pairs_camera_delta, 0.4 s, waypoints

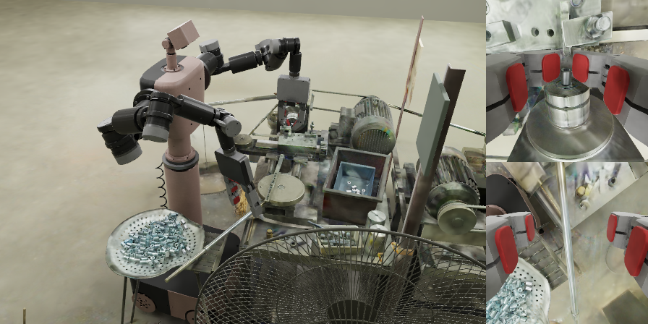R 13 177 1741, 22 80 56, 65 31 -69, 106. L 230 -164 2163, 1 82 57, -95 -17 25, 14. Camera 1318, 0 -83 -56

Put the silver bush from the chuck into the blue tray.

R: position x=+0 y=+0 z=+0 rotation rx=+0.2 ry=+0.0 rz=+0.2 | L: position x=-2 y=+2 z=-3 rotation rx=+0.1 ry=-0.1 rz=-0.2 grip=-1
